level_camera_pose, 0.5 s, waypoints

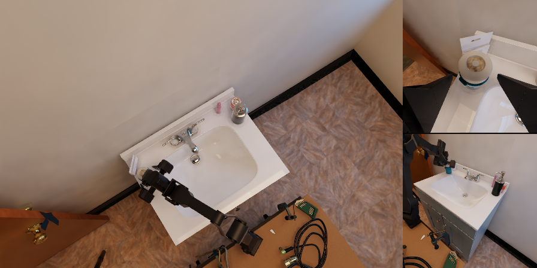R -234 1402 193, -63 68 39, 53 1 85, 86. Camera 1475, 0 96 27, 100 0 0
R442851298437568539553501585086

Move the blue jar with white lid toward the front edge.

R437858301437568539553501585086
